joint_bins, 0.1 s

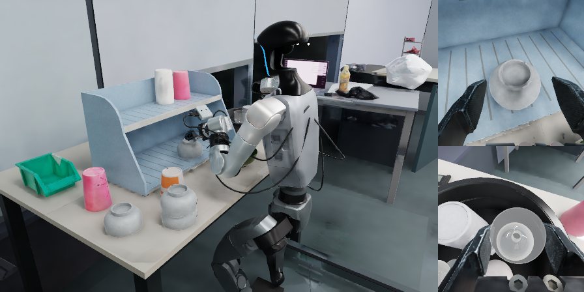R joints -27 -59 -27 19 85 49 -71, 263 -489 133, 24 -72 -65, -95 -32 1, 52. L joints -36 17 -23 -30 -64 63 55, 337 7 113, 85 -29 -45, -32 -95 0, 74. Camera -343 922 528, 49 -78 -37, -85 -53 0

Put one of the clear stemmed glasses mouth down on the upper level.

128 128 129 127 127 127 128 107 128 128 128 128 128 128 128 225
